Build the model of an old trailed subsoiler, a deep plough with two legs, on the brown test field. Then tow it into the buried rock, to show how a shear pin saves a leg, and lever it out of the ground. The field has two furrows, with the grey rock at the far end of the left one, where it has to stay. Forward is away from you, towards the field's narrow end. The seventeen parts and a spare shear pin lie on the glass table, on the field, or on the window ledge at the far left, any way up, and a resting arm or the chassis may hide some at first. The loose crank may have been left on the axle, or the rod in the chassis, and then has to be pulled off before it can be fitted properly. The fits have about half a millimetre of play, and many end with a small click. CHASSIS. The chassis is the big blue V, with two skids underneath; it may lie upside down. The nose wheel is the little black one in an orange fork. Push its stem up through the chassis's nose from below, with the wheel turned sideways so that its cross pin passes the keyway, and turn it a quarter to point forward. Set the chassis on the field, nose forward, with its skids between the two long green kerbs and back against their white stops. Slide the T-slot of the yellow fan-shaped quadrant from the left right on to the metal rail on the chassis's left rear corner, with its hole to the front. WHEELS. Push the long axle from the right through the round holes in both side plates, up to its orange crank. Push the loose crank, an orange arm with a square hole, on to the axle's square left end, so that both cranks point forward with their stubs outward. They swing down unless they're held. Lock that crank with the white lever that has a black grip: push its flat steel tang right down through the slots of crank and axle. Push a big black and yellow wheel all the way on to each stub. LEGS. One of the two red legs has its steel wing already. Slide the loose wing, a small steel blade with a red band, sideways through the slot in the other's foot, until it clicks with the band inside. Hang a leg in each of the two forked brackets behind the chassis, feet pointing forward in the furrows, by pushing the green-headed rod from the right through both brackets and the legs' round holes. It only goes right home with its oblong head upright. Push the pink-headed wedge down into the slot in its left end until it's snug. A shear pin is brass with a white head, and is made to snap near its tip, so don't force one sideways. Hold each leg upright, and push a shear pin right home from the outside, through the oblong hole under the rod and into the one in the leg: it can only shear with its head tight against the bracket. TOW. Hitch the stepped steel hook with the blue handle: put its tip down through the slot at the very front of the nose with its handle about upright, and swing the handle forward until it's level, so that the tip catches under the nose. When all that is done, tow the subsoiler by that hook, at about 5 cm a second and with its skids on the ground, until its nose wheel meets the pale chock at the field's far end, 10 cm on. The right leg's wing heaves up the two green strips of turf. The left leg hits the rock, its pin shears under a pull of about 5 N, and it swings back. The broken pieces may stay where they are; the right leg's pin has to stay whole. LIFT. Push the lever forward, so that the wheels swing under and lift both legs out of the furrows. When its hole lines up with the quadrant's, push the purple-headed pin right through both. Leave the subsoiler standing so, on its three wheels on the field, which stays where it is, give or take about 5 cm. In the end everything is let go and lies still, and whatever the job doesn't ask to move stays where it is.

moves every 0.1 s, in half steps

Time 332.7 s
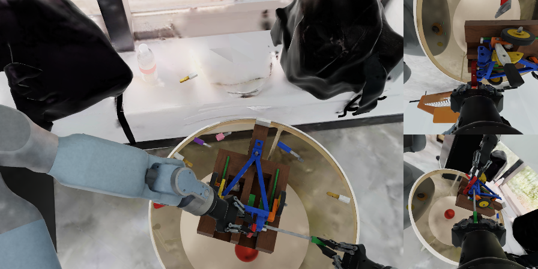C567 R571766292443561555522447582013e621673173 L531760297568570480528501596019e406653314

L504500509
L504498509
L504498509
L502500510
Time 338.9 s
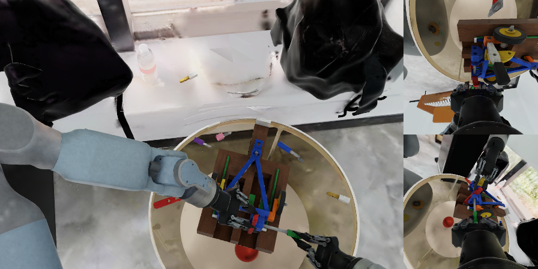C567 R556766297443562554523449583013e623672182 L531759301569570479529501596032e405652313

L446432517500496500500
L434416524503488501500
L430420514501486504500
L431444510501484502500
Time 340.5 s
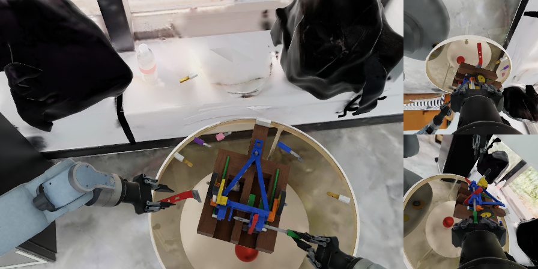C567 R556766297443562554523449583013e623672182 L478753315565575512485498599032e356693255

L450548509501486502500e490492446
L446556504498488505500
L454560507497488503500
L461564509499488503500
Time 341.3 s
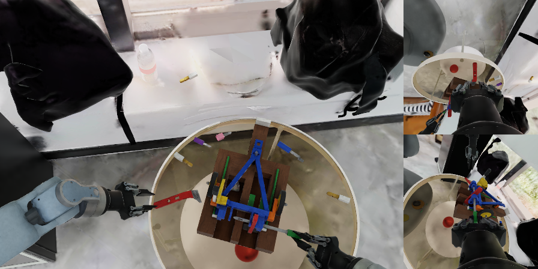C567 R556766297443562554523449583013e623672182 L465772317562576520473497596032e354689245

L479536502
L484530502499496503500e498484505
L486524503e498482507
L490518497
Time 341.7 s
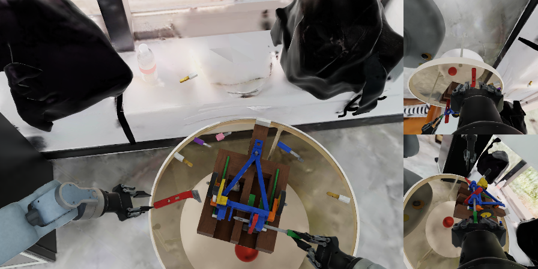C567 R556766297443562554523449583013e623672182 L462776318561577521471497596032e354688245

L489516500500498500500
L490518502
L489520500499496503500
L489518500
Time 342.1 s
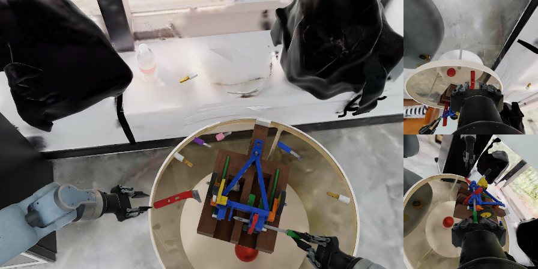C567 R556766297443562554523449583013e623672182 L461779318560577522469497595032e354688245

L495510498
L496504500
hold
Le500490506
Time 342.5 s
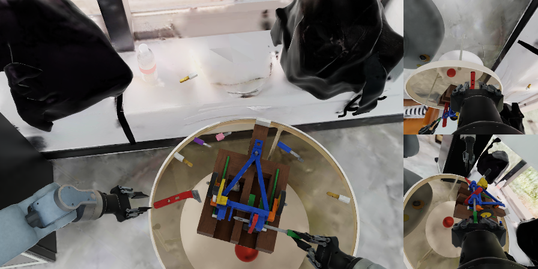C567 R556766297443562554523449583013e623672182 L461780318560577522469497595032e354687245

L497504499e500490506
L499504498
hold
hold
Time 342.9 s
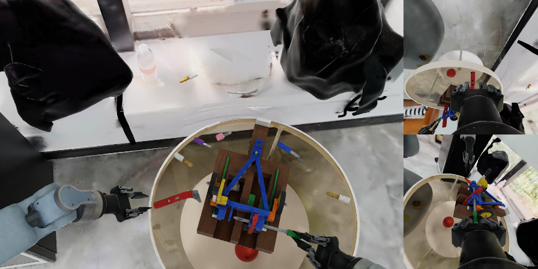C567 R556766297443562554523449583013e623672182 L460780318560577522469497595032e354686246

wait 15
L503506501
L505510502
L507512502
L508512503
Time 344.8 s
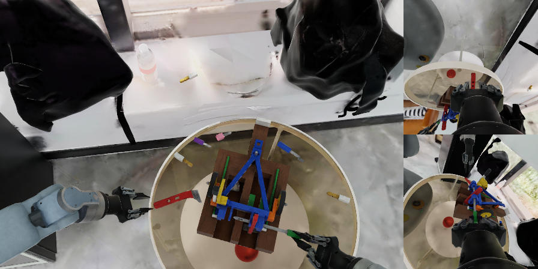C567 R556766297443562554523449583013e623672182 L461782318560577522469497595032e354685249

L508512503
L506510504
L508510503
L508512503501500502500
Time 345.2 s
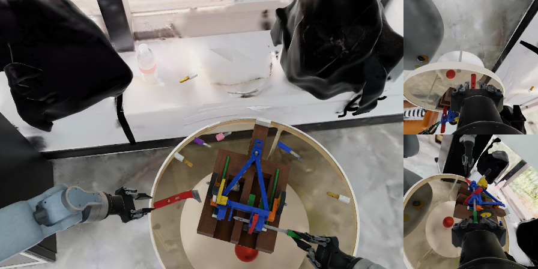C567 R556766297443562554523449583013e623672182 L463785319559577522469497595032e355684253

L508512503
L505506502
L503506503
L506508504
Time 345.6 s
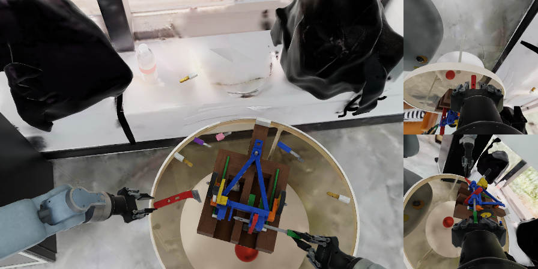C567 R556766297443562554523449583013e623672182 L464787319559578522469497595032e355682258

L508510503
L507512502
L507512502
L506512504
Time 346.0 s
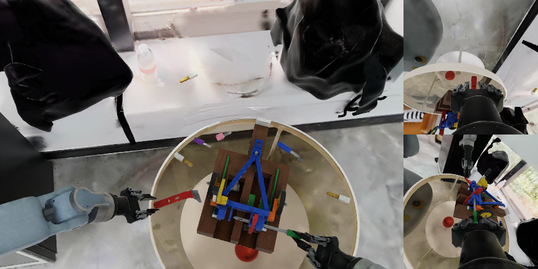C567 R556766297443562554523449583013e623672182 L465790320559578522469497595032e357680263

L506512504
L506512504
L507512502
L502508499
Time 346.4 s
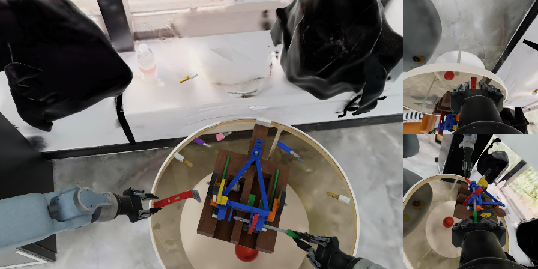C567 R556766297443562554523449583013e623672182 L466792320559578522469497595032e359677269

L499504498
hold
hold
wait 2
L500500500500498500468
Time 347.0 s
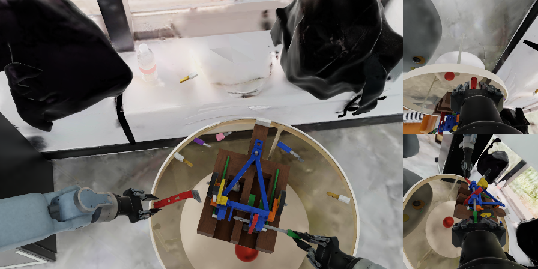C567 R556766297443562554523449583013e623672182 L466792320559578522469497595027e359677270

L500500500500498500468
L501500497500500500479
L501500497500500500482
L501500497500500500482
L501500497500500500482
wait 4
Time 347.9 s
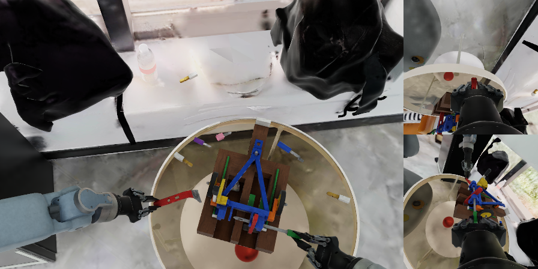C567 R556766297443562554523449583013e623672182 L466792321559578523468496595019e359678268

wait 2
L497462497497500499490
L492424497495500498490
L488400509493492488490
L477402511488490481490
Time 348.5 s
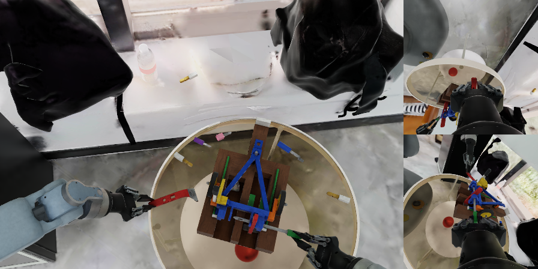C567 R556766297443562554523449583013e623672182 L463779318562577517467505594019e354686251

L479418502482488481490e493510432
L489430494481488484490e495492461
L511444474479490485490
L530450467476490483490
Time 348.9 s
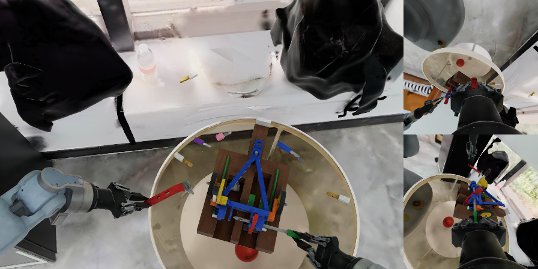C567 R556766297443562554523449583013e623672182 L463766313569571511461525588019e353687241

L544454459476492483490
L547454462479492485490e498478505
L528472478459466488490e497470508
L507494491435444493490
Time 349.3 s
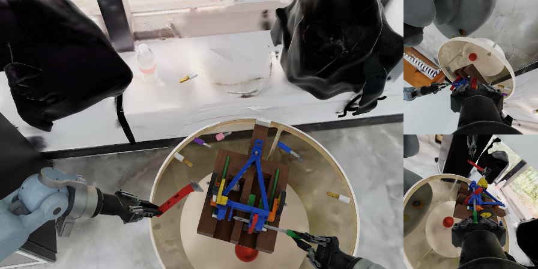C567 R556766297443562554523449583013e623672182 L471758307575565506449553568019e353685241

L497502499429438495490
L497500503430436497490e499468513
L495500504428432496490e498454518
L496506500421430496490
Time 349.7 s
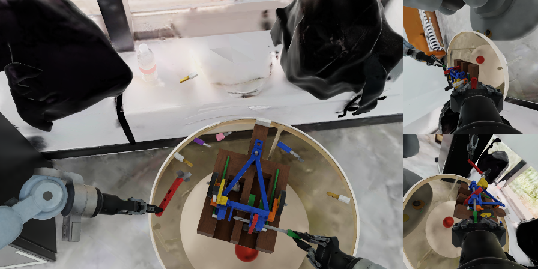C567 R556766297443562554523449583013e623672182 L471758308575566508434575508019e353681243

L497506497417428496490
L497504499417428496490
L496502500419428497490e501476513
L496502501426432497490e502480510
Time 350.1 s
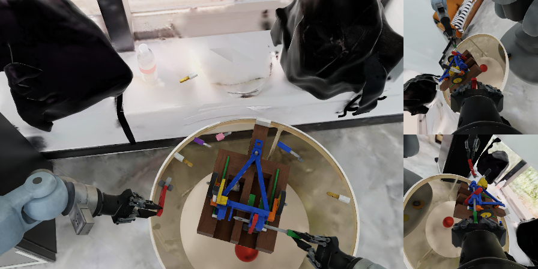C567 R556766297443562554523449583013e623672182 L471758308574567508453558434019e353677245

L521482477446462493490
L546460454465488488490
L556458452475496486490
L552466458478496487490
